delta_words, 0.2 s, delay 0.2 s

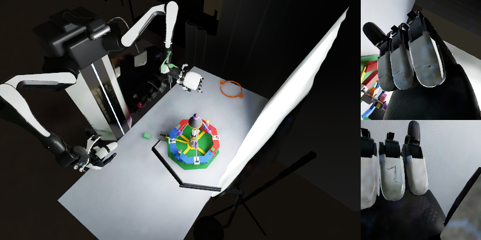R -335 898 398, 92 29 27, 29 -96 3, 91, tips 35 125 70, 36 9 77, 23 74 8, 39 72 -5, 53 72 -17. L 87 912 802, 13 97 -19, 92 -19 -34, 39, tips 29 -105 73, 31 -41 75, 20 -74 9, 32 -73 -5, 47 -73 -20. Camera 1024, 0 84 54, 100 0 0

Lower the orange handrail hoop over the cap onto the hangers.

R right 0 tipaway 0 open 4t500500500i500501500 L right 33 up 8 away 42 tipnear 1 ccw 11 tipleft 1 open 14t500498500i500502500r500500500
